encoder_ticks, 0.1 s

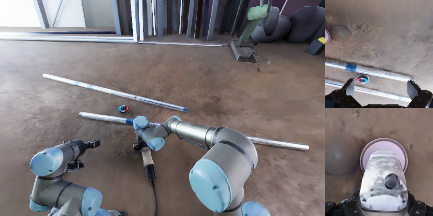R joints 128 -61 97 -125 -89 206, 401 159 51, -2 -1 -100, 21 -98 0, 70. L joints 73 -142 143 -129 -77 -17, 340 432 295, 64 6 -77, -10 99 0, 88. Camera -41 66 971, 67 -3 -74, -4 -100 0
3504,1358,3148,624,1031,4396,70,2882,433,3674,576,1177,1853,88

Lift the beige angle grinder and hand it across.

3503,1357,3150,622,1033,4396,30,2882,433,3674,576,1177,1853,88
